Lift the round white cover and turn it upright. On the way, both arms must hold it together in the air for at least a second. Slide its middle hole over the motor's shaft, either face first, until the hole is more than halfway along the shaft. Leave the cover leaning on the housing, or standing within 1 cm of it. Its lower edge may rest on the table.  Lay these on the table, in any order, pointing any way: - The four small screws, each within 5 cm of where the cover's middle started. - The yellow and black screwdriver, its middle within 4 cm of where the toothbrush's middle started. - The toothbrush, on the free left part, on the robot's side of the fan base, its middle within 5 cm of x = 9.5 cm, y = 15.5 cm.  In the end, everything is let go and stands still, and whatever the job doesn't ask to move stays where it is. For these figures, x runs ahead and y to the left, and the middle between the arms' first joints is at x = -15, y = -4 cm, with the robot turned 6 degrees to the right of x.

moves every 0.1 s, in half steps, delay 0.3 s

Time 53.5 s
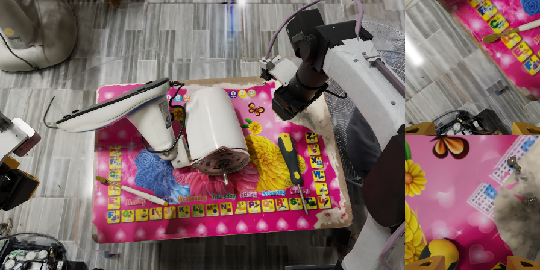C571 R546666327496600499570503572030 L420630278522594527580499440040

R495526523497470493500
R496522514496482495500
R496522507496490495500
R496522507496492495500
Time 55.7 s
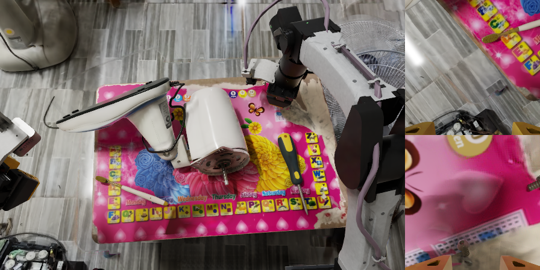C571 R545679337501600501535499594026 L420630278522594527580499440040

R500520484
R502516485
R502516485
R502514485
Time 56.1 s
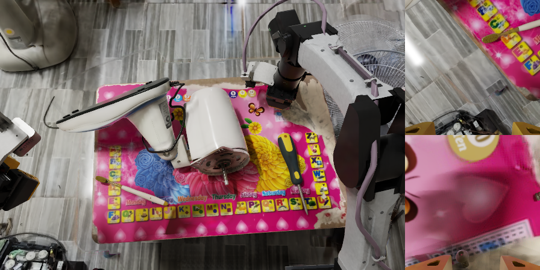C571 R545681337501600501532499595026 L420630278522594527580499440040

R502514485
R500510488
R500506493
R500504496
hold
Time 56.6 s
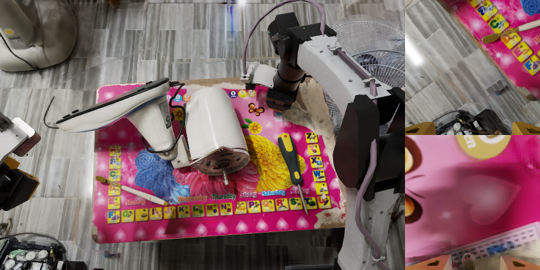C571 R545682336501600499532500595026 L420630278522594527580499440040

hold
hold
hold
R500498500502500501475
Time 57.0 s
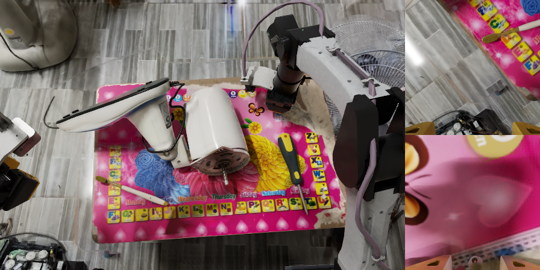C571 R545683335501600498532501595026 L420630278522594527580499440040

R500498500502500501475
R500498500500500500493
R500498500500500500495
R500496500500500500495
R500496500500500500495
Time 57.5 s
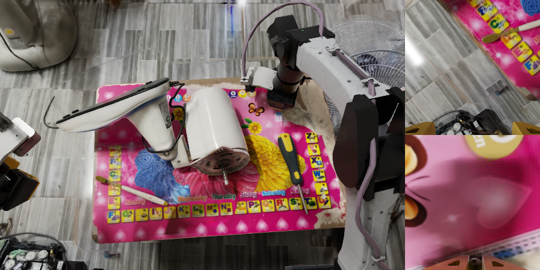C571 R545683335501600499532501595006 L420630278522594527580499440040

R498472503
R499448506
R500422477
R498404452512498503495
R500398404511498502495
R495394385512498503495
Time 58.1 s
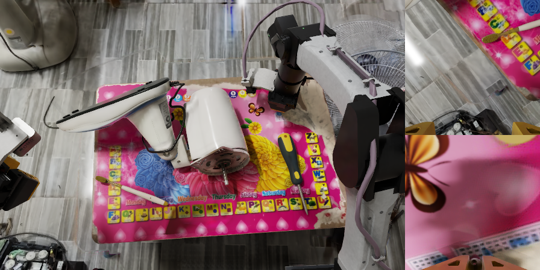C571 R546681333502600494532505595006 L420630278522594527580499440040

R487416371512498503495
R482442363510500503495
R477460360508500502495
R474468361508502502495
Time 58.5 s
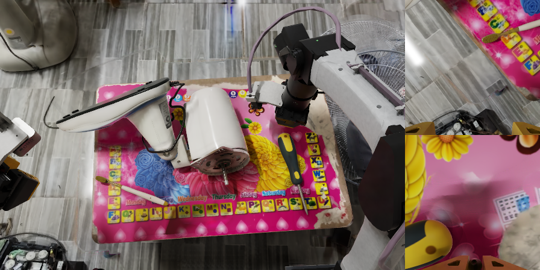C571 R546669315502600495529504596006 L420630278522594527580499440040

R460474366508504502495
R449478368508506502495
R419488386507510504495
R400496402507512504495
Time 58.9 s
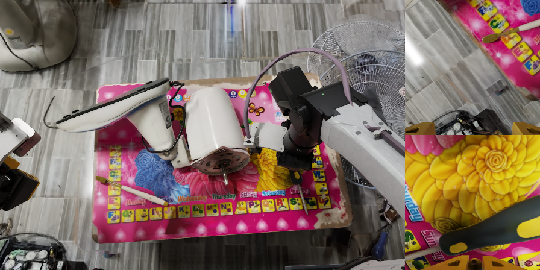C571 R542664290503600496523503597006 L420630278522594527580499440040

R379506429503516502495
R366514452502520504495
R356524476502522504495
R347524490504520505495
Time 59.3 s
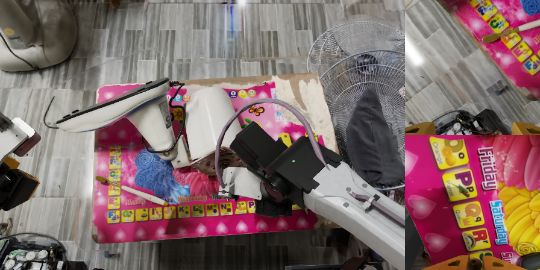C571 R525664268503600499516501599006 L420630278522594527580499440040

R382542506503518507495
R419562521503516507495
R459556522502514504495
R475544518502510504495
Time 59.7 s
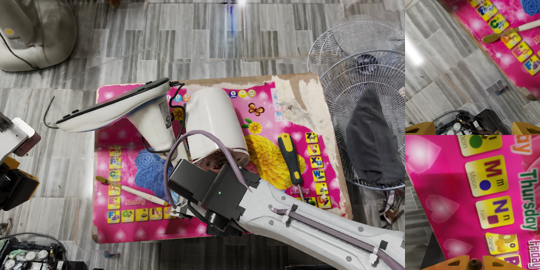C571 R506671263504600499518500598006 L420630278522594527580499440040

R486524512502508504495
R496518507500508500495
R503512502498506499495
R502508504500506500495
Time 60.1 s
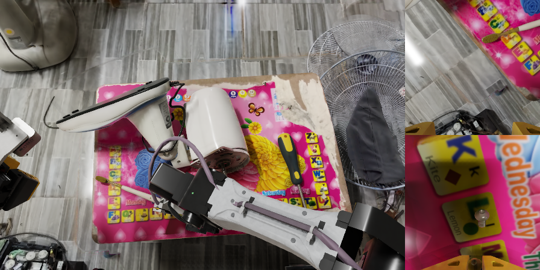C571 R498680266502600500522499598006 L420630278522594527580499440040

R501504503
R500502504
R499500506
R499500506
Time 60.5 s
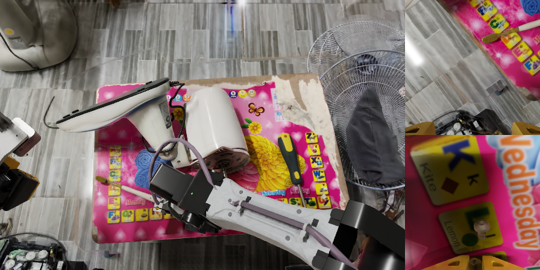C571 R498682266502600500522500597006 L420630278522594527580499440040

R498500503
hold
R499500502500502500515
R499500502500502500515
R499500502500500500511
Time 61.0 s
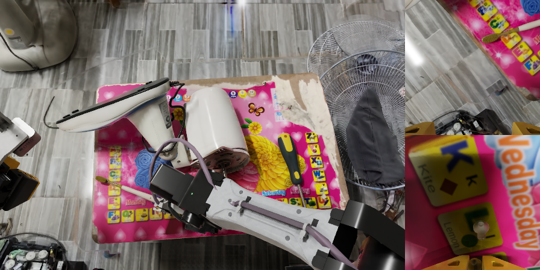C571 R498682266502600500524499597006 L420630278522594527580499440040

hold
hold
hold
R498472499
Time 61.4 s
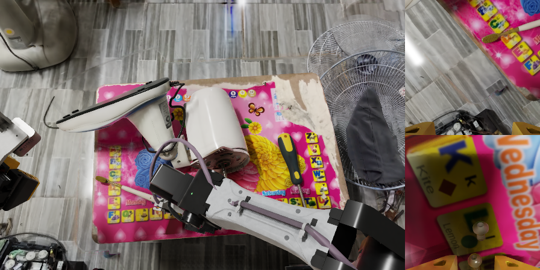C571 R498682266502600500525500597020 L420630278522594527580499440040

R500444496
R505410496502502504500
R501384503505506510500
R537376516510522515500
R573388526510538515500
R617406535509552512500
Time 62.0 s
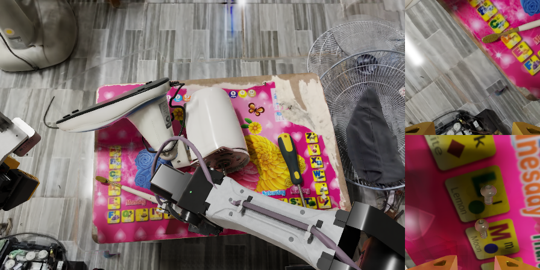C571 R502675264509600496525501597020 L420630278522594527580499440040

R640428531505560508500
R641452545502570504500
R631464562502576504500
R611484583502582501507
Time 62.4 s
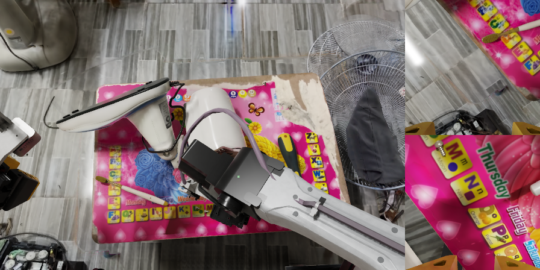C571 R515660269502600499545499590020 L420630278522594527580499440040

R594496592502584501507
R576502607503586502507
R569506619503590502500
R558510633506592501505
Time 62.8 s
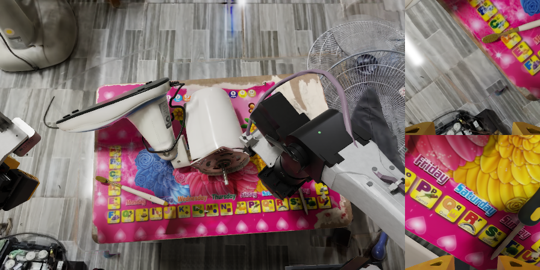C571 R539656282502600498582499557026 L420630278522594527580499440040

R552516639506592501500
R535530647506588501500
R523540652506582501500
R507552642506572501500
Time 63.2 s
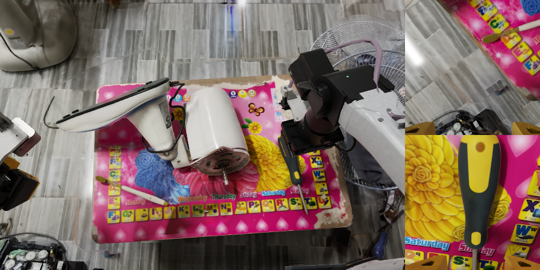C571 R549660300502600497598499518032 L420630278522594527580499440040

R499560630506564501500
R497562582504544500500
R499562544504528500500
R502542513503516502500
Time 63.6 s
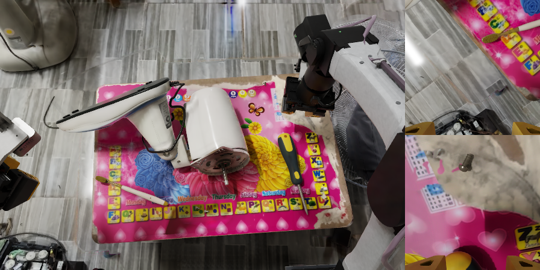C571 R553671327502600497597498474032 L420630278522594527580499440040

R504532500502508501500
R506528487496506500500
R504524489
R503518490
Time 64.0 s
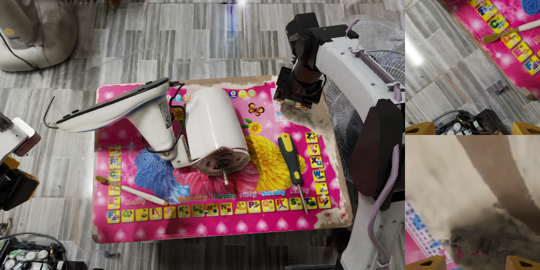C571 R552680333501600501593500464032 L420630278522594527580499440040

R503514490
R503510490
R502510492
R502510492
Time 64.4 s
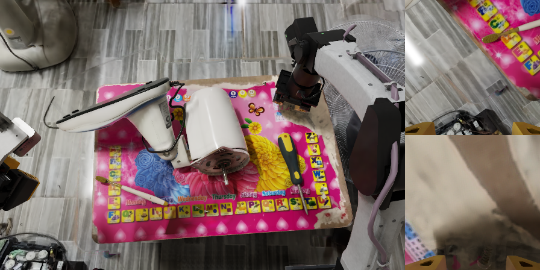C571 R552681333501600501593499463032 L420630278522594527580499440040

R504508493
R502506497
hold
hold
hold
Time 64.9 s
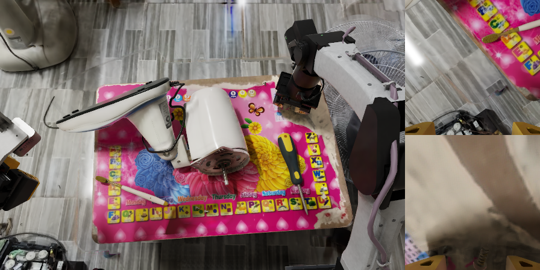C571 R552682332501600499593499462032 L420630278522594527580499440040

hold
R499502497500498500484
R500502496500500500484
R500502496500500500476
R499498497502498501483
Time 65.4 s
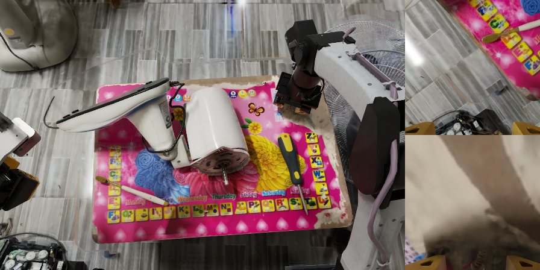C571 R552683332501600499593499462025 L420630278522594527580499440040

R503498495500498500495
R503498495498498499495
R503498495498500499495
R501474498
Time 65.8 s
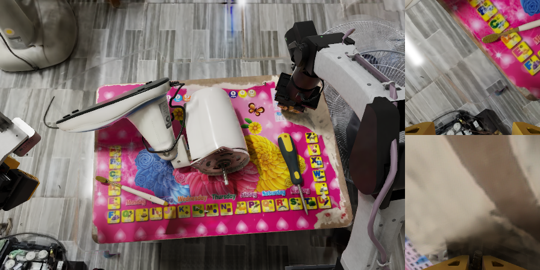C571 R552683332500600500593500462006 L420630278522594527580499440040

R502450501500498500495
R498418473503478499495
R493388461511460502495
R485372423514434504495
R482374398516418505495
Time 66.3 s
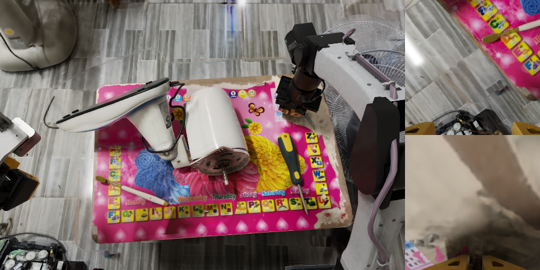C571 R553682328501600493593497463006 L420630278522594527580499440040

R466404382512406503495
R459430375508400502495
R454452374506398501495
R456460375506396501495
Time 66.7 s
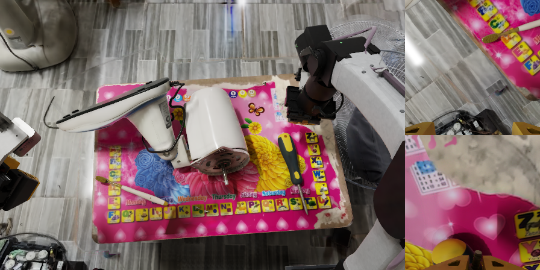C571 R552666311500600497600499494006 L420630278522594527580499440040

R450464378508398502495
R444468380508398502495
R424480386505402503495
R406490392505408503495
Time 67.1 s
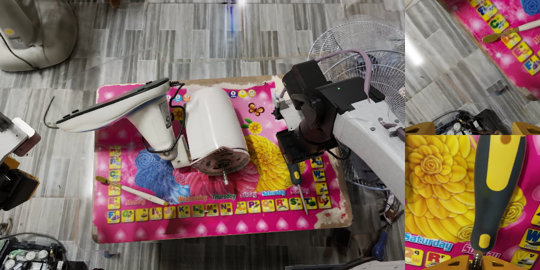C571 R544662289501600497590500544006 L420630278522594527580499440040

R385508416503424502495
R375520436503442502495
R365536461503458502495
R362544473502468501495
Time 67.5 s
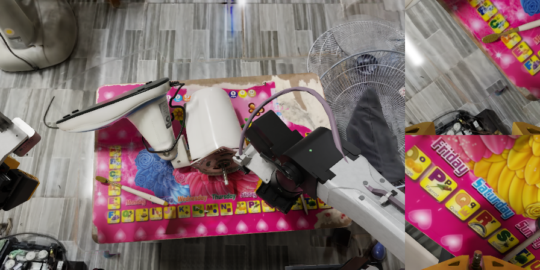C571 R532661272502600497561501579006 L420630278522594527580499440040

R389554494504482505495
R419562510508492507495
R458552512504498505495
R481544505
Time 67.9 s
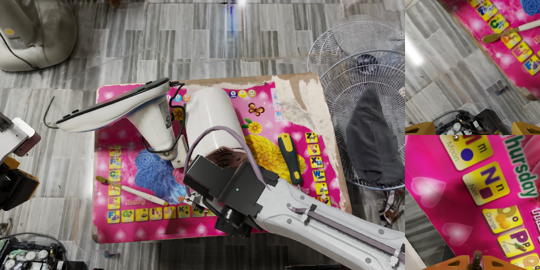C571 R512671263504600497537501593006 L420630278522594527580499440040

R494528499
R495518497
R495506497
R494500499
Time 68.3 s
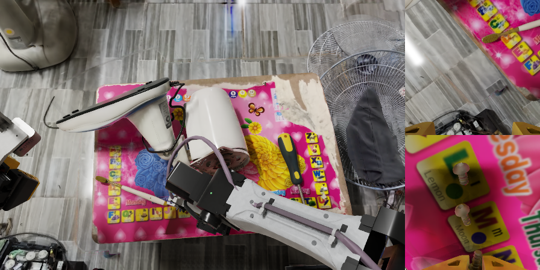C571 R505681265501600499535501594006 L420630278522594527580499440040

R494496499
R493496500
R491496499
R491496499
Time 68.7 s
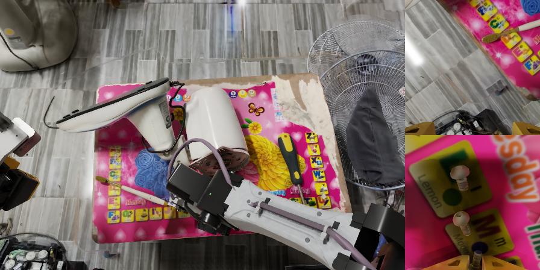C571 R505683265502600499535501594006 L420630278522594527580499440040

R493496500
R493496500
R495496501
R495496501
R493496503
R495496504
R495496504
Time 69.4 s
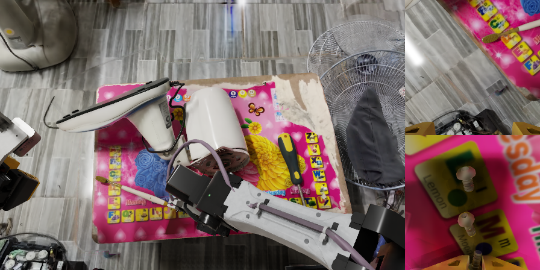C571 R505683264502600499535501594006 L420630278522594527580499440040

R495496504502502501515
R495496504502502501515
R496498502502500501511
hold
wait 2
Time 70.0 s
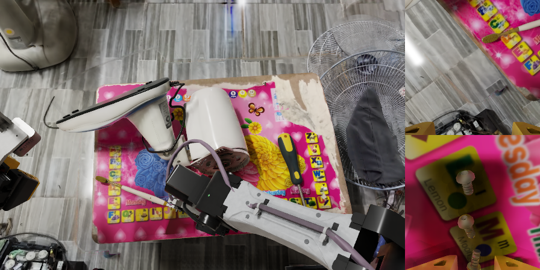C571 R504683265502600499535500594020 L420630278522594527580499440040

R501474498
R500448496
R500420496
R498398499505502508500
R532394510507512511500
R567402517509520512500
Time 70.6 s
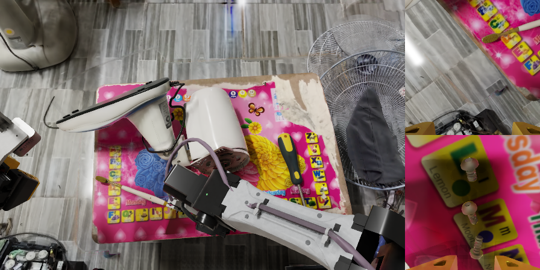C571 R505678263506600497535501594020 L420630278522594527580499440040

R609420528508530510500
R635440535506536509500
R640468554505540503500
R630484574503540502500
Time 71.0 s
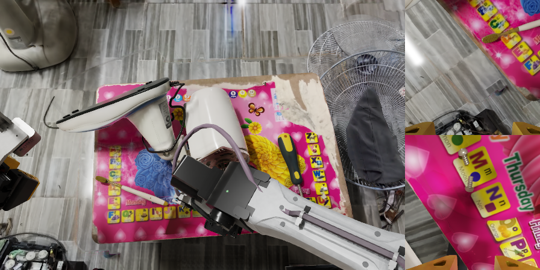C571 R513662266500600501543499590020 L420630278522594527580499440040

R603502600503540502507
R582510612503538502507
R554514631504538505507
R542514642504538505500
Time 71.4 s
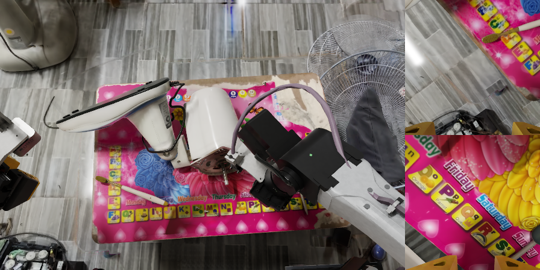C571 R532657277498600504565498576021 L420630278522594527580499440040

R530518644504538505500
R520522645504538505500
R506528644504536505500
R497530645504536505500
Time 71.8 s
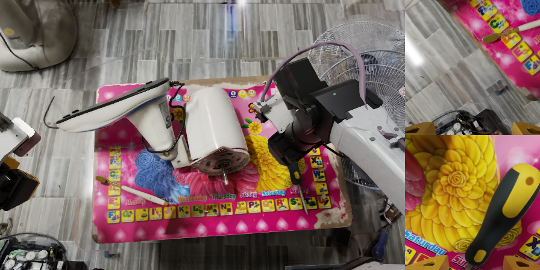C571 R542660303498600507582498557029 L420630278522594527580499440040

R488534644504534505500
R484536642502532504500
R487546623501530503500
R490556609502526504500
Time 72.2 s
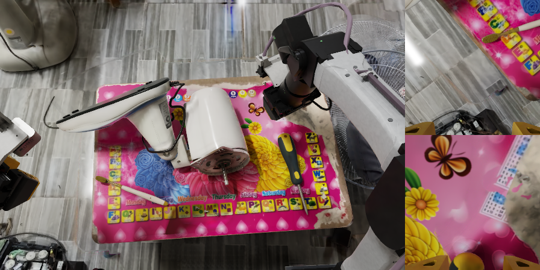C571 R541665326498600509590498544029 L420630278522594527580499440040

R500562566501520503500
R507564530499514502500
R511550509497508501500
R513542501497506501500
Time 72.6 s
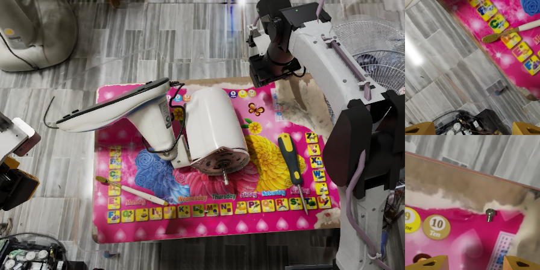C571 R536674348498599512595499531029 L420630278522594527580499440040

R517540491494504499500
R518542485491504499500
R518536483489504498500
R517532484491504499500
